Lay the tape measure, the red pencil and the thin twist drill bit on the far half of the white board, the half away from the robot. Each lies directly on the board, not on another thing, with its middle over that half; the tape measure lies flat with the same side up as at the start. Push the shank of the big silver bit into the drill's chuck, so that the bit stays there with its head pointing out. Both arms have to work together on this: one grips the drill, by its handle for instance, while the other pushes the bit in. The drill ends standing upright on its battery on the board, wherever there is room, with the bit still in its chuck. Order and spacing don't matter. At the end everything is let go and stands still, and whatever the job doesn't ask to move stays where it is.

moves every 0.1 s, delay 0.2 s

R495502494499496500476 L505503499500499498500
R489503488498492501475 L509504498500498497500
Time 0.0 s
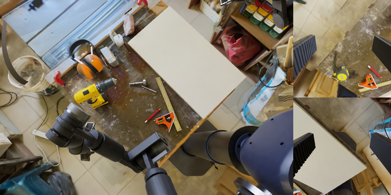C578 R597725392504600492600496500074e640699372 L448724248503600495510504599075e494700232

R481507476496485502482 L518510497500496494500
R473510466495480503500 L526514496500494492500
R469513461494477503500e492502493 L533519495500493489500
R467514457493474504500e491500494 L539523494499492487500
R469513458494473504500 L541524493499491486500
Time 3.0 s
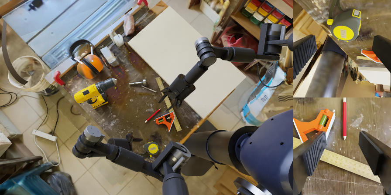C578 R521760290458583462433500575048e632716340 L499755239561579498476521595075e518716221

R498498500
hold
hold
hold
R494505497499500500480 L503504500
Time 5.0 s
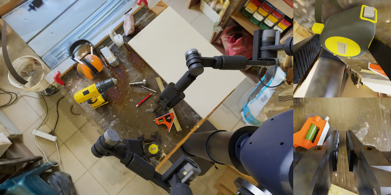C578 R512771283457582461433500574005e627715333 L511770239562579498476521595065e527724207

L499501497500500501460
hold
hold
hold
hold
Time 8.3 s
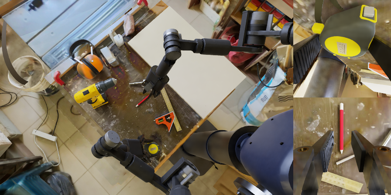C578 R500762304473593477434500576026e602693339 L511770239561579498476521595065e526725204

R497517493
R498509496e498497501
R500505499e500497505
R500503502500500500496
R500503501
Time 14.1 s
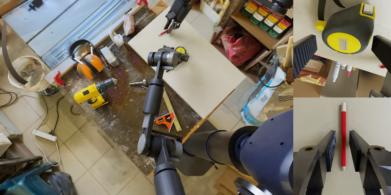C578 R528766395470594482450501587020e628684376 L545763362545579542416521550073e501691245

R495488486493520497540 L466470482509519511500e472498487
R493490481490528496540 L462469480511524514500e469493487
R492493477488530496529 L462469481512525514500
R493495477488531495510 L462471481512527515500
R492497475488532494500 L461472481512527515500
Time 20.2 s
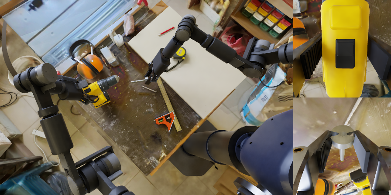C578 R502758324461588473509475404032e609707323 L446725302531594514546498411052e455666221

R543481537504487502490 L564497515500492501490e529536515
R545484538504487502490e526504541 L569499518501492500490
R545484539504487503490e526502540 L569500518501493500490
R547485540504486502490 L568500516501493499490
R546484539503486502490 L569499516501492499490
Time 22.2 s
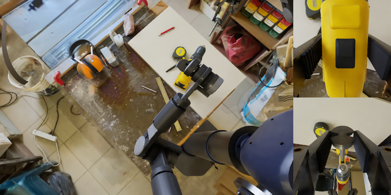C578 R581723381475586456586499449032e650698377 L549730326518594528586499449052e500693243

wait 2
R494500490500500501490
R490501479499501501490
R489502477
R489502479
R493501488
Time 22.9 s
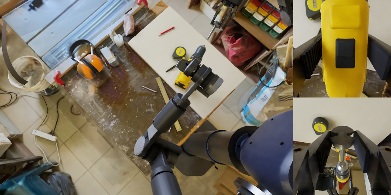C578 R578722376474586456586499448032e649700375 L549730326518594528586499449052e500694243

R498501496
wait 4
R499500499
R497501499
R497501498
R497500496
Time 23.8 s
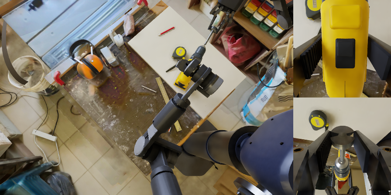C578 R575723371474586456586499449032e646701372 L549730326518594528586499449052e500694243

R497500495
R497500496
R499500498
hold
hold
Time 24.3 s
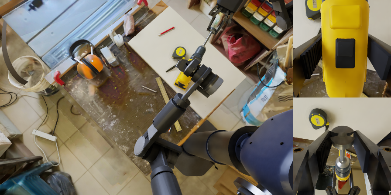C578 R574723370474586456586499449032e646702372 L549730326518594528586499449052e500694243

hold
R501500502
R503500505
R504500506
R505499506500501500490
R503499503
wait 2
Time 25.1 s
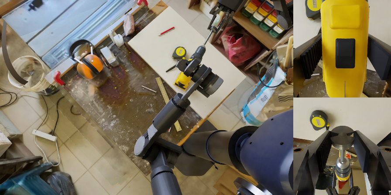C578 R575723371474586456586500448032e646702372 L549730326518594528586499449052e500694243

hold
R500501499
R499501497
R498501496
R497500495
R497500495
R498501496
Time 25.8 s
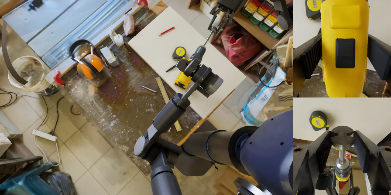C578 R575723371474586456585499448032e647702372 L549730326518594528586499449052e500694243

R499500498
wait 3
R501500502
R503500505
R504500506
R503500506
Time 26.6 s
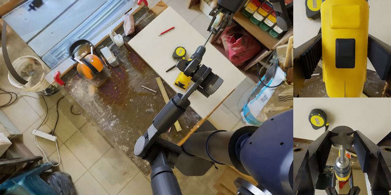C578 R575723370474586456586499448032e646702372 L549730326518594528586499449052e500694243

R502500504
hold
hold
hold
R499499499
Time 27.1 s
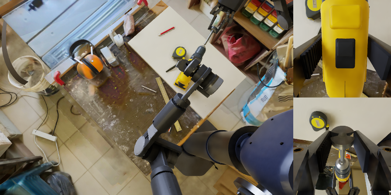C578 R576723371474586456585499448032e647702372 L549730326518594528586499449052e500694243

R498499497
R497499496
R497500496
R497500496
R497500495
R498500497
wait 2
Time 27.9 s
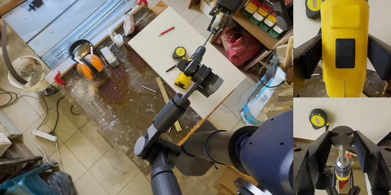C578 R574723370474586456585499448032e646702372 L549730326518594528586499449052e500694243

hold
R502500502
R503500505
R504500506
R505501506
R503501504
R501500502
hold
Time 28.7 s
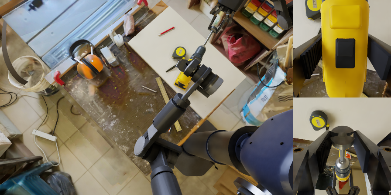C578 R575723371474586456586500448032e647702372 L549730326518594528586499449052e500694243

hold
R499501498
R498501497
R498500496
R497500495
R497500495
R498500496
R499500498
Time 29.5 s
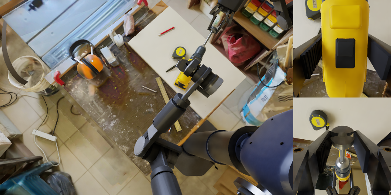C578 R575723370474586456585499448032e646702372 L549730326518594528586499449052e500694243

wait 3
R501500502
R503500505
R504500506
R504500506
R502500504
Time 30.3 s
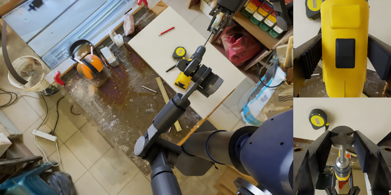C578 R575723370474586456586499448032e646702372 L549730326518594528586499449052e500694243

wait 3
R499500499
R498499498
R497500496
R497500495
R497500495
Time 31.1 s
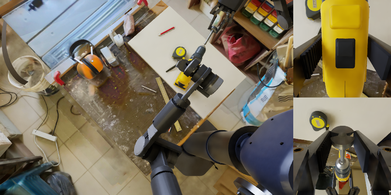C578 R576723371474586456585499448032e647702372 L549730326518594528586499449052e500694243

R497500496
R499500497
R500500499
hold
hold
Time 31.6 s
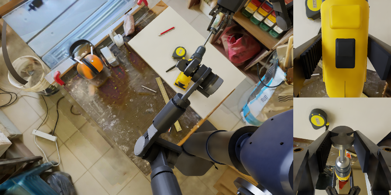C578 R574723370474586456585499448032e646702372 L549730326518594528586499449052e500694243

R501500503
R503500505
R504500506
R504501506
R503501504
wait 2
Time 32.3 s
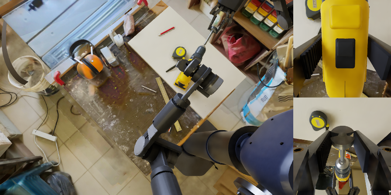C578 R576723371474586456586499448032e647702372 L549730326518594528586499449052e500694243

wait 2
R498500498
R497499496
R497500495
R497500495
R497500495
R498500496
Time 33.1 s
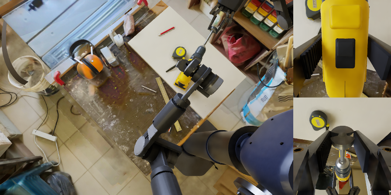C578 R575723371474586456585499448032e646702372 L549730326518594528586499449052e500694243

R499500498
hold
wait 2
R499500498
R498501497
R498500496
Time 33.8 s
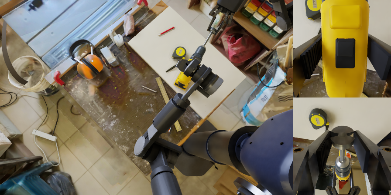C578 R574723369474586456585499448032e646702371 L549730326518594528586499449052e500694243

R498500496
R498500498
hold
hold
hold
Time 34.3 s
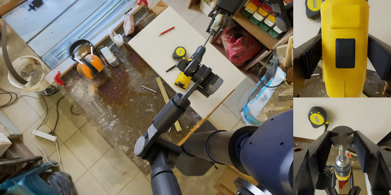C578 R573723368474586456585499448032e645703371 L549730326518594528586499449052e500694243

R498500496
R496501493
R495501492
R495501491
R495500492
R496500493
R498500497
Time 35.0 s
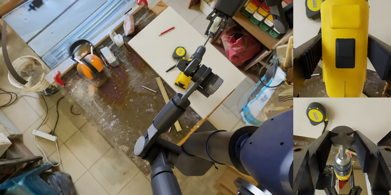C578 R571724365474586456585499448032e643704369 L549730326518594528586499449052e500694243

hold
hold
hold
R500500499500499500525 L500500500500500499524
R500500499500499500525 L500500500500500500524
R499500499500500500523 L501500500500499500522
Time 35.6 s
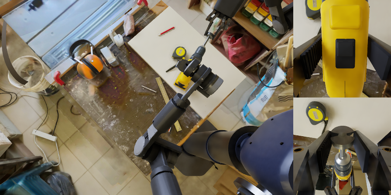C578 R571724364474586456585499448032e643704369 L549730326518594528586499449052e500694243

R499500500500500500509 L501500500500500500508
hold
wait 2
R502496502 L498490497
R503492504 L496481494
R504484508 L491466491501503501500
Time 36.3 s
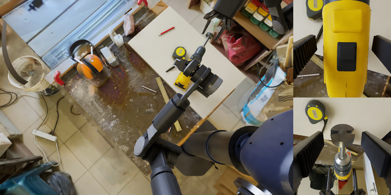C578 R571723363474586456586499449054e642703369 L548729326518594528586499449074e500693243

R506478512 L486455488500506503500
R508470517 L476454491500516507477
R510463520 L470457494500524510477e467452512
R509465519 L467470497500526510483e465453507
R507470517 L463481499499527511500
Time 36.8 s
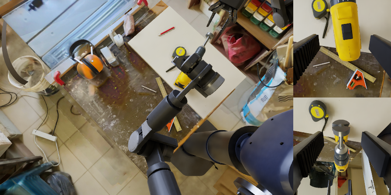C578 R574712368475586455586499449054e641698374 L542710320517596524575503434059e494683248

R505478512 L463504498498527511500
R503485508e506487512 L465522498498528510500
R502493504e509492509 L467537495496526508500
R502498503 L469545495496525507500
L472550495496523506500e499523488
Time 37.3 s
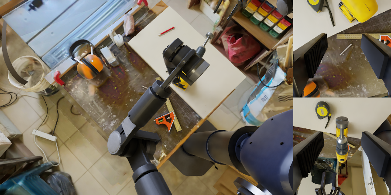C578 R577700374474586455586500449054e640689381 L524711318510598514527511404048e481669247

L475552495496521505500e505529489
L481555495495520503500
Re508498504 L480555495495519503500
Re509497505 L480552494496517503500e509525491
R502501502 L481550494496516503500e515529492
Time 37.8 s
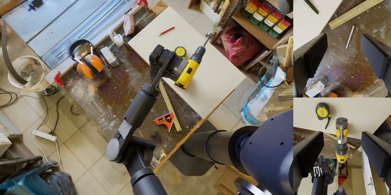C578 R577700375474586456586500449054e641688382 L511737317505600505482506402048e480678242

L491538495497511501500
L495525497498507501500
L496512499499503500500e508509499
L498503499e508508500
L503501500
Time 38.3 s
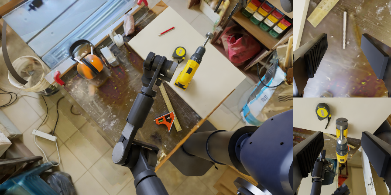C578 R578700375474586456586499449054e642687383 L504756315501600500460500408048e483686239

hold
hold
hold
L501509500500501501480
L501519501500502501480
L501529500499502500487
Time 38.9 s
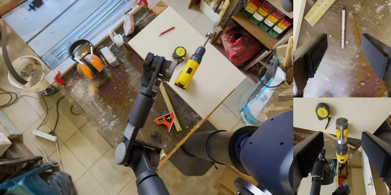C578 R578700375474586456586499449054e643687383 L503757315501600500461500408045e485689238

L500537499e520522495
L501529498e521522495
L507520497
L502510499
L500506500
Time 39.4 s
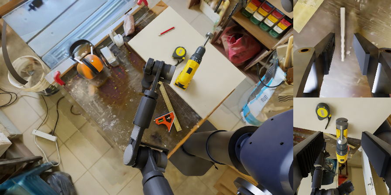C578 R578700375474586456586499449054e643687383 L504771315500600499458499409027e491695236

L500504500500500500496e507506499
L500503500500500500495e508507499
L503503500500500500494
L501503500
L500503499500500500479
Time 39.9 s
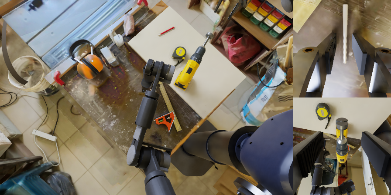C578 R578700375474586456586499449054e643687383 L503773316500600500458500409022e493697236

L500503499500500500480
L501502499500501500491
L500501497
hold
hold
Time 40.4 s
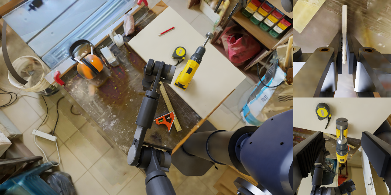C578 R578700375474586456586499449054e643687383 L504773316500600501458501409005e493697236

hold
L500491499
L500481499
L500468506502500499496
L501459513503500498496
L502468532508502496496
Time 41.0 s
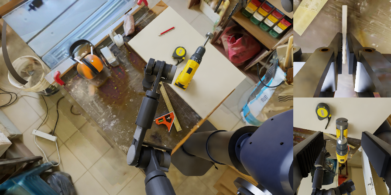C578 R578700375474586456586499449054e643687383 L505769315501600499457500410005e493696237

L505481548512503494496
L506491554514503493496
L507495560515504492496
L507501556514504492496
L506505552513503493496e498486509
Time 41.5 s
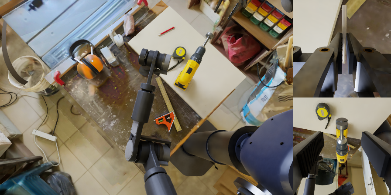C578 R578700375474586456586499449054e643687383 L507758336511598518454521414005e492690241

L504516533509501495496e496490505
L498525516504500499496
L499523505
L501517500
L501509500
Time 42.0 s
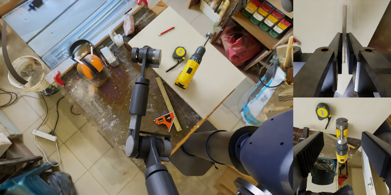C578 R578700375474586456586499449054e643687383 L509764355521592534454540421005e493686245

L500503499e496498500
Le496497500
L497500500
hold
hold
